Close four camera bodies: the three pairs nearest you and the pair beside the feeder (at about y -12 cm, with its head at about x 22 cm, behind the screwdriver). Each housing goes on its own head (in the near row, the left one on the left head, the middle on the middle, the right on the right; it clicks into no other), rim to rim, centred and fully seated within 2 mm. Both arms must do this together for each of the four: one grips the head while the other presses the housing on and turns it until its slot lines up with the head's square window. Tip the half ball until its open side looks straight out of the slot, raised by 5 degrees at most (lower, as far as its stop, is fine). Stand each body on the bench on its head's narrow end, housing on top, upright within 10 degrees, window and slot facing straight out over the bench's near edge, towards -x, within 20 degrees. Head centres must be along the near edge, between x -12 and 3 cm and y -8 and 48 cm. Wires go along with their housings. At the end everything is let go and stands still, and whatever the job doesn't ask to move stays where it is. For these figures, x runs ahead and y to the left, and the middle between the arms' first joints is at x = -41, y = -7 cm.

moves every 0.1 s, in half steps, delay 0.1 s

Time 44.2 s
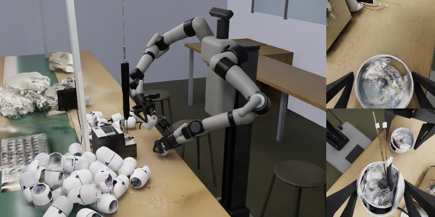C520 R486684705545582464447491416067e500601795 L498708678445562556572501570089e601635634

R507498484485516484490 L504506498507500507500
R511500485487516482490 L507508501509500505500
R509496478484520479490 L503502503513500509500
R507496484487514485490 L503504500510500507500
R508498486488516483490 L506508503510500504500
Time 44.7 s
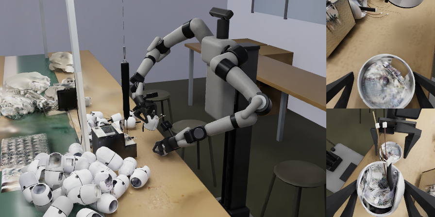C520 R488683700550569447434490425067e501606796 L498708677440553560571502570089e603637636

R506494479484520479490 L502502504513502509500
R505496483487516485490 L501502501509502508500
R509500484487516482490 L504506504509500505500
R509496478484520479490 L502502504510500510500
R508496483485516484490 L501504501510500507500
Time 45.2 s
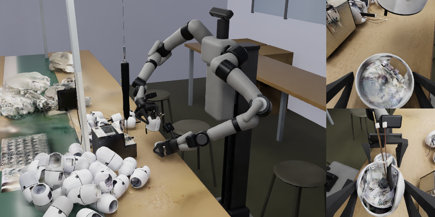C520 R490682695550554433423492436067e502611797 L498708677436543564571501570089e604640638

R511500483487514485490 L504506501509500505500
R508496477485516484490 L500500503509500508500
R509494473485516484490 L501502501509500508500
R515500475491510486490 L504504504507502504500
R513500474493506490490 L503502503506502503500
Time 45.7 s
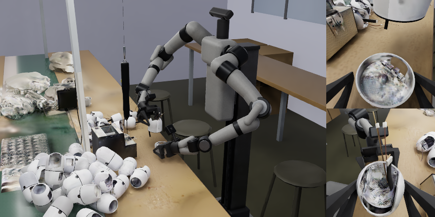C520 R493682691547541422415497447067e504617798 L498708678433534566571501571089e605644641

R509500473493506493490
R506500476494506495490 L503502500503500503500
R506502481494506495490 L503504500504500504500
R505500483494506495490 L504504501
R507500484496504493490
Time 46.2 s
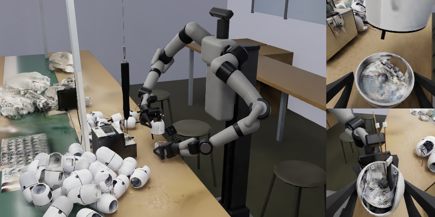C520 R495683686545535418413498451067e504621796 L498709677432531567571501571089e605645643

R504498487496504496490 L499498501503502503500
R501498487
R502500489
R504500487 L500498500503500503500
R502502489
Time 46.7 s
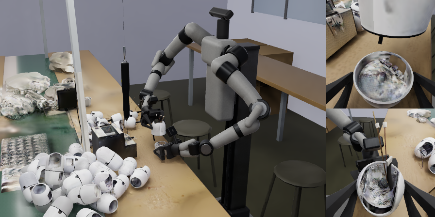C520 R496683683544532416412499453067e505623795 L498709678432529568571500571089e605646643

R504504490
R504504490 L501502501503500503500
R504504490
R504506490
R504506490 L500500500503500503500
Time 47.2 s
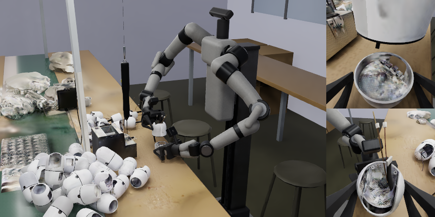C520 R497683681544532416412499453067e505624794 L498709678432527568571500571089e605647644

R505506491
R505506491
R504506490 L500498500503500503500
R504506493
R503504497
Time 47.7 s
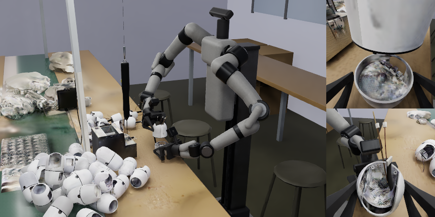C520 R498684679544532416412499453067e505625793 L498708678432525569571500571089e605648645

hold
hold
hold
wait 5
R503504497 L500500500500500500493
R503508494 L500500500500500500493
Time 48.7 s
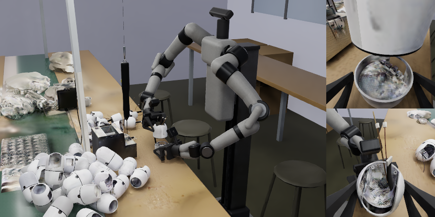C520 R498684679544532416412499453067e505626793 L498708678431524569571500571088e605648645

R504508493 L500500500500500500486
R504506493 L500500500500500500486
R503506494501500501490 L500500500500500500486
R503506494 L500500500500500500486
R504506496 L500500500500500500486
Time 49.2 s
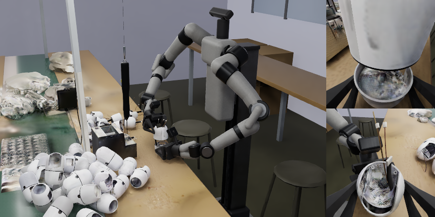C520 R499686677544533416412499453067e505627791 L498708678431524569571500571069e605648645

R503506494 L500500500500500500493
R503506497 L500500500500500500493
R501504496 L500500500500500500493
R503504494
R503506494
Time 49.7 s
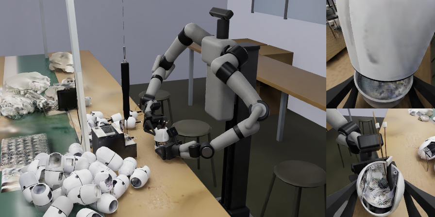C520 R500688676544533416412499453067e505628790 L498708678431524569571500571069e605648645

R503506494
R501504496
hold
hold
hold
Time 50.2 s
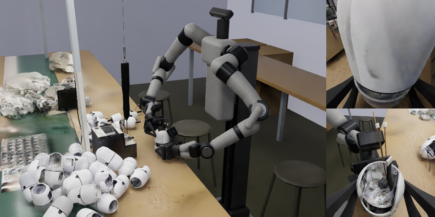C520 R501690676544533417412499453067e505630789 L498708678431524569571500571069e605648645

hold
R497504497500500503490
R497512497
R497512497
R499510499
R499508499
R500508500
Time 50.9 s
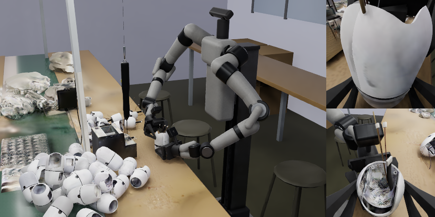C520 R500693675543534417412499453067e506631788 L498708678431524569571500571069e605648645

R499508501
R499508501
R499508504
R500506506
R502508507
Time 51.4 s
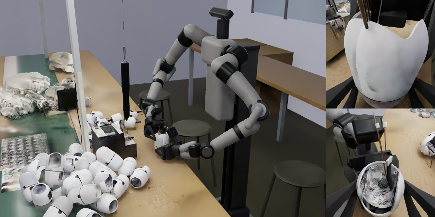C520 R500694675543534416411498454067e506632788 L498708677431524569571500571069e605648645

R503512508
R502514510
R503514508
R503512508
R502510507503506500490
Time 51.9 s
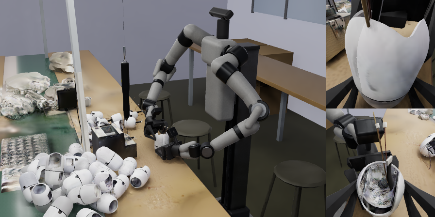C520 R500694675543532416411497454067e506633788 L498708677431524569571500571069e605648645

R500508506503512500490
R499506504503522500490
R497504503503528500490
R496504502501524499490
R494502500501520499490
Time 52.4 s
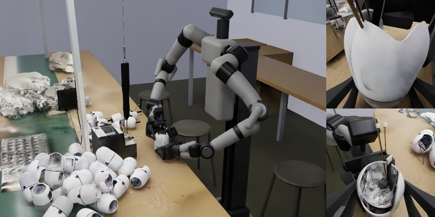C520 R500694675530533410406497467067e508633790 L498708677431524568571500571069e605648645

R497502500501512499490
R497502503
R499502504 L502502504
R497502503
R497502503
R500502503
R500504503
R500502503
R499502501
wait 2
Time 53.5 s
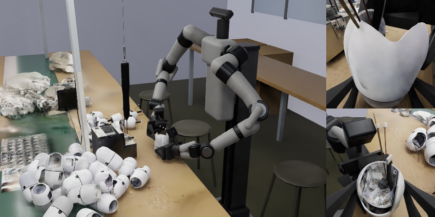C520 R500694674524533409404498473067e509633792 L498708677431524568570500571069e605648645

hold
R500500500500498500522
R500500500500498500522
R500500500500500500516
L498500490
L497500492
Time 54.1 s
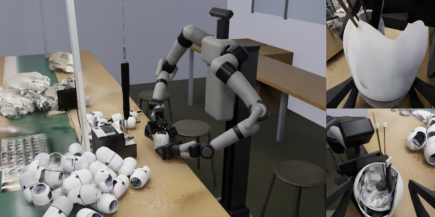C520 R500695675524533409404498474087e509633792 L498708678432523569571499570069e605648645

L497498492
L498498493
R499496504 L497500494
R496494510 L498500496
R492494517 L498498496
R492490520
R491486524
R490484526
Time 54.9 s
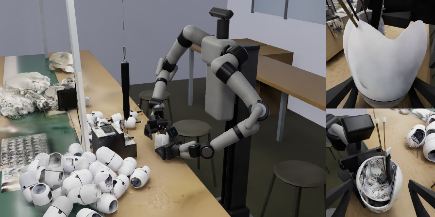C520 R499694678524534409403499474087e509632794 L498708678432523569571500570069e605648645

R492490517
R493490516
R493486516
R492486520
R492488517
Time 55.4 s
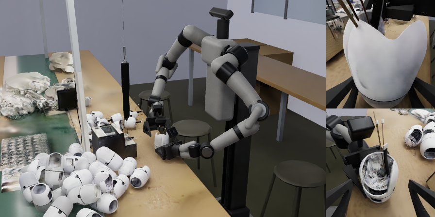C520 R497693683524534409403499474087e509629797 L498708678432523569571500570069e605648645

R495490514
R499490513499504501500
R503490511500510500500
R505494510500514500500
R503498508501510499500
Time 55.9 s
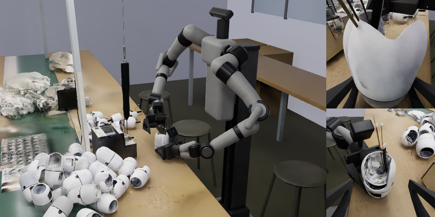C520 R497690685520533408403498478087e510627800 L498708678432523569571500570069e605648645

R502500510501508499500
R505500510501510499500
R506500511501512499500
R506502511501512499500
R503500511501512499500
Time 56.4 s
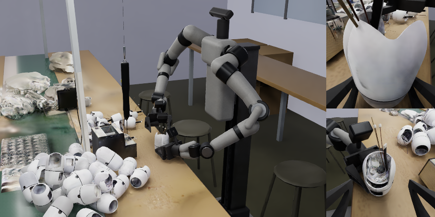C520 R497690687513533407401498486087e511626803 L498708678432523569571500570069e605648645

R506500511501510499500
R507500510501510499500
R506502511501512499500
R506500511501512499500
R506502511501512499500
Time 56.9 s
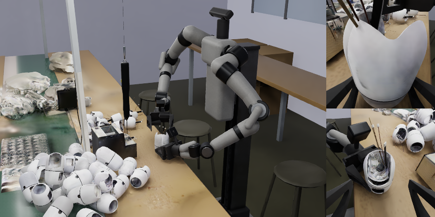C520 R499689689504533406400499495087e512625805 L498708678432523569571500570069e605648645

R503502508501508501500
R503502506
hold
hold
hold
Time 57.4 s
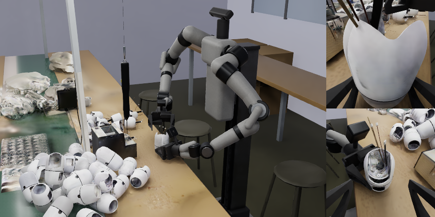C520 R499689690500533406400499499087e513624806 L498708678432523569571500570069e605648645

R503498503511502500493 L500500500500500500514
R506496503521502498493 L500500500500500500514
R501490499523502499486 L500500500500500500512
R494490497521504501486
R498498493514502500486
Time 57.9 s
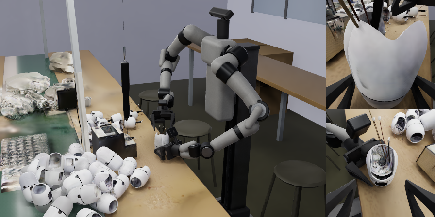C520 R500690691499546411400500501072e511621806 L498708678432523569571500570081e605648645

R501502487504500498486
R498502487499500499486
R498506493500500500486 L500496500
R497504494500500500486 L500492500
R498504490500500500486 L500488500
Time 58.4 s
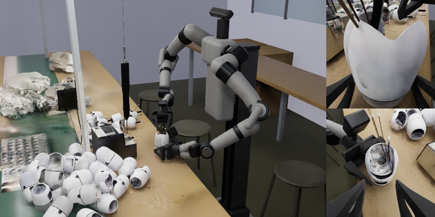C520 R500690690499550413400500501044e510621805 L498708678432523569571500570081e605648645

R498506490499500499486 L501490499
R498506493499502499486 L501492499
R500504494500500500486 L501494499
R498502493500500500486 L501494499
R498502493499500501489 L501494499
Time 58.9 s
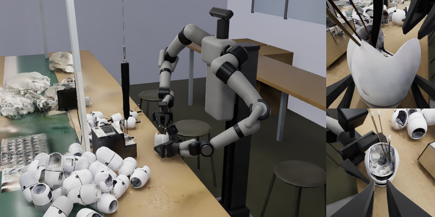C520 R501691688499550413400500501015e510622804 L498705678432523569571501570081e605646644

R497504494500500500492 L501492499
R498504493500500500495 L501492499
R497504492 L503492497
R498506493 L501494499
R498504496
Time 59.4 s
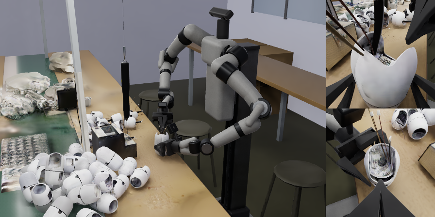C520 R500692687499550413400500501000e510623803 L498703678432523569571501570081e606645642

R498502496
R498500496
R498500496
hold
hold
hold
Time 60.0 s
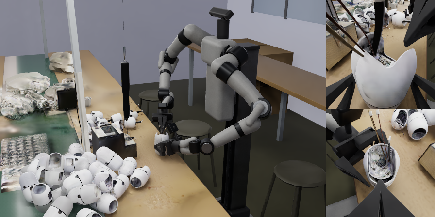C520 R500692687499550413400500501000e510623802 L498703678432523569571500570081e606644642

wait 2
L500498500499500499493
L500498500499500499493
L500500500500500500486
L501502499500500500486
L500500500500500500486
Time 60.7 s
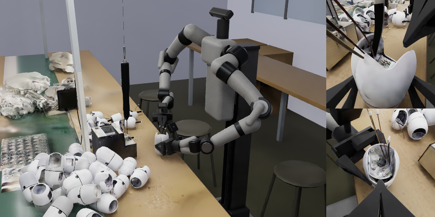C520 R500692687499550413400500501000e510623802 L498703678432524569571500570070e606644642

L501500501500502500486
L500498500500502500493
L500500500500500500493
R501506493 L500500500500500500493
R500512486499500501500
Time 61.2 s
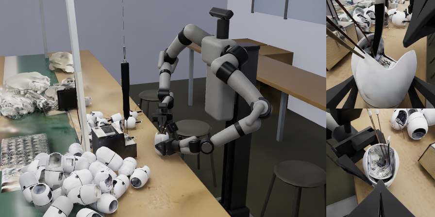C520 R500692687499550413400500501000e510624802 L498703678432524569571500570070e606644642

R501514482
R501512479
R499512480
R501514482
R502516483
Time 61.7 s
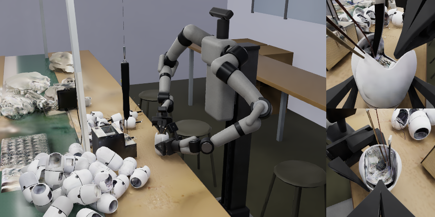C520 R500696683499550413400499501000e510628798 L498703678432524569571500570070e606644642

R502512480
R502504477496500502500
R501500476
R503502476493500499500
R505502474492500500500
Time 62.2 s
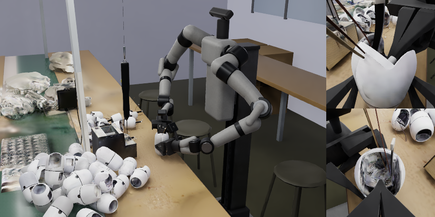C520 R499698678498548412400499501000e510632795 L498703678431524569571500571070e606644642

R505506477490500499500
R505508477490498499500
R506506479484498499500
R508504480482498499500
R508496483480500498500 L502500504
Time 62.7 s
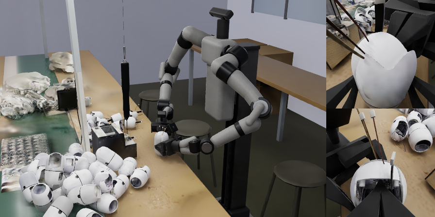C520 R498697672498538407400498502000e512637792 L498703676431524568570500571070e606644642

R509488484480498498500 L503502508
R511490488489498498500 L506502511
R511494491 L506502511
R507488501 L506502511
R509486511496498499500 L506502511
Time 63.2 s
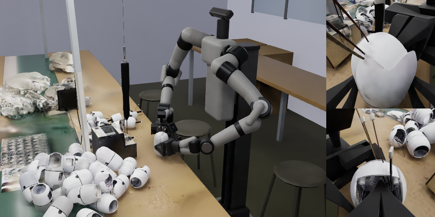C520 R498697671497529404400499503000e514640791 L497703676431525568570501571070e606644641

R506486522 L505502510
R505492532
R504494531503498500500 L498502496
R505490530 L498502496
R500488530506500500500 L498500496
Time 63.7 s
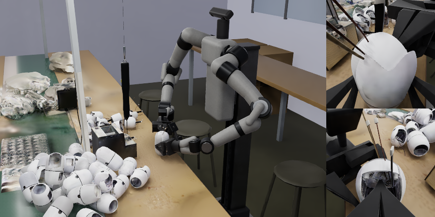C520 R500695675498529404400499501000e514638795 L498703678432524569571500570070e606644642

R498492534508500500500 L498500496
R500492533508500500500 L498500496
R495494526
R496490521506502500500
R498484520508502500500
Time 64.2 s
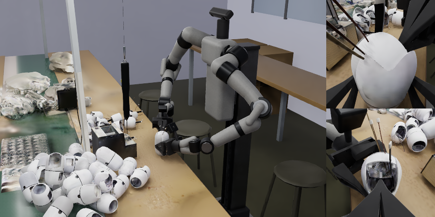C520 R500694682499534406400499501000e513632800 L498703678432524569571500570070e606644642

R498480520508500500500
R495482520507500501500
R496486519508502500500
R499486516507502498500
R498486514506502500500
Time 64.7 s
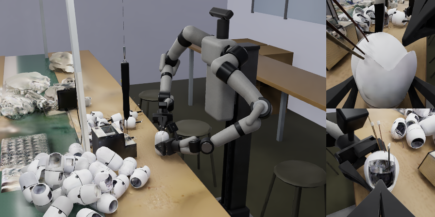C520 R500690685499540408400499500000e512627803 L498703678432524569571500570070e606644642

R498490511
R499490510503500500500
R499490510504500498500
R499488510
R500490508504500501500
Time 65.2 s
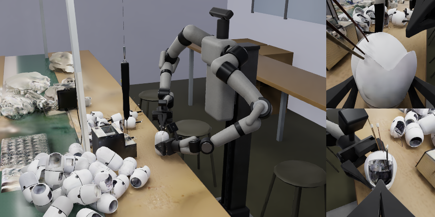C520 R500688687499543410400499501000e511623804 L498703678432524569571500570070e606644642

R502490510
R500488508504502498500
R499490510504502498500
R499490510504502501500
R499490510504502501500
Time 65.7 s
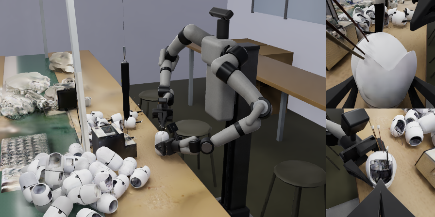C520 R500686689499546411400499501000e511620806 L498703678432524569571500570070e606644642

R499488510504500498500
R497488509
R499490510503500500500
R503494506
R503496503
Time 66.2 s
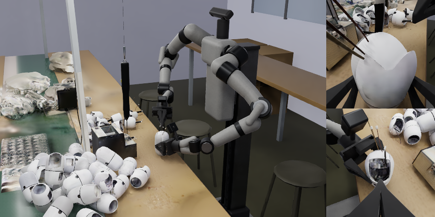C520 R500685690498548413400499501000e511618807 L498703678432524569571500570070e606644642

R503498503
R503498503
R503498503
hold
hold
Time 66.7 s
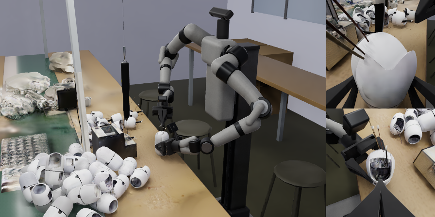C520 R500685690499549413400499501000e511617807 L498703678432524569571500570070e606644642

hold
hold
R490498507506492505540 L500500500500500500521
R481500515510484510540 L500500500500500500521
R477500516510486510540 L500500500500500500516
R474504516512486511540
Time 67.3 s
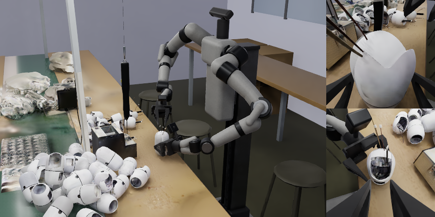C520 R499684692503552414400497495035e510614807 L499703678432524569571500570088e606644642

R474506519513482512540
R468504522512480514534
R474504516509488511518
R479504513507490507506 L507494493
R483504512507488507500 L516492485
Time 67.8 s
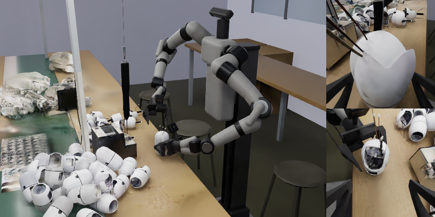C520 R494684695509559420402490481089e508609807 L499703678432524569571499570089e606643641

R478504515509488511500 L522488479
R478502515509488511500 L523488481
R479504513509488508500 L523488484
R474506519510486510500 L518484484494504497500
R471504519512482511500 L515478487488506492500
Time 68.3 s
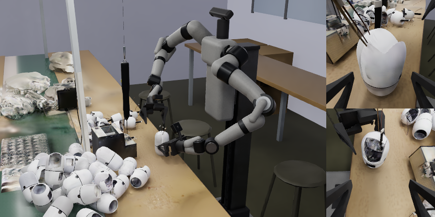C520 R491685698514565425406486470089e507606807 L504701674433525570572499570089e608638638

R469500518513482512500 L511474483484508491500
R476498511507486510500 L508484486488506492500
R479498511507486510500 L505486489487506491500
R478502515509482511500 L501482493484506488500
R472500515512480514500 L498474490481510488500
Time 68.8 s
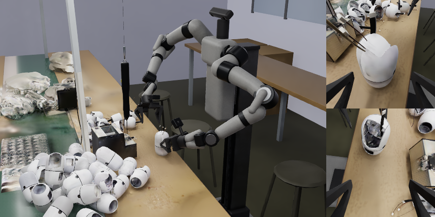C520 R486686704517573434411482457089e506603806 L507697672439537570576501565089e606626631

R479498508507486510500 L497482489488506492500
R480498506506486508500 L497484492487506491500
R479500511509480511500 L498484496484508488500
R472500515512478514500 L496474496481510488500
R479496508507486510500 L497482494488504492500
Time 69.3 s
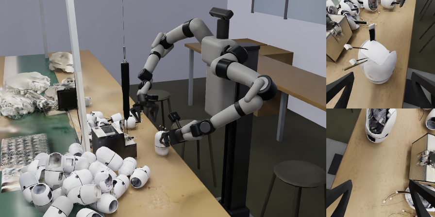C520 R481686707520579442419480445089e505601805 L507693671448550569580501560089e603616626

R480498506506486508500 L497486497488506492500
R479502513510482510500 L497488497483506489500
R471502517512480511500 L496480499480510489500
R478498506507486510500 L496482499487508493500
R480500506507486510500 L497488497487508493500
